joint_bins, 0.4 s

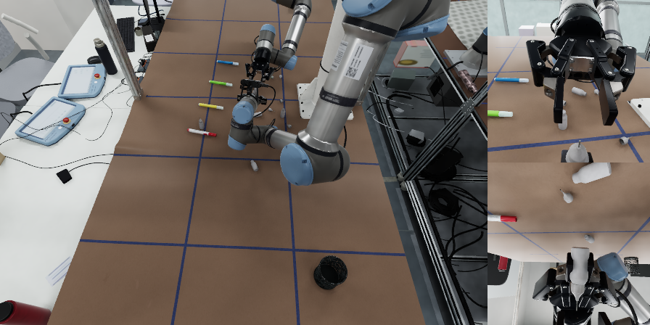R joints 19 -50 73 6 96 189, 360 110 200, 18 95 -25, -98 18 -2, 40. L joints -35 -115 -74 -194 -130 -10, 366 125 138, -16 -86 -48, -98 18 0, 21. Camera 383 1114 1006, 2 -57 -82, -100 -3 0

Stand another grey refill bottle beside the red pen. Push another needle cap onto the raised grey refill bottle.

128 128 128 128 128 128 115 122 130 136 169 187 83 0
